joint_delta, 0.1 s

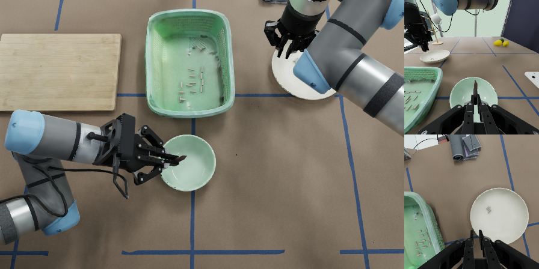R joints 52 -45 69 -81 123 63, 661 -232 106, 0 3 -100, -24 -97 -3, 17. L joints -30 -123 -68 -181 -118 -5, 393 39 79, -2 -82 -58, -100 2 0, 11. Camera 189 -18 796, 35 -1 -94, -1 -100 1

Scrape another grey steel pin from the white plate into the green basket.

R502478416607501747499 L500500500500500500490
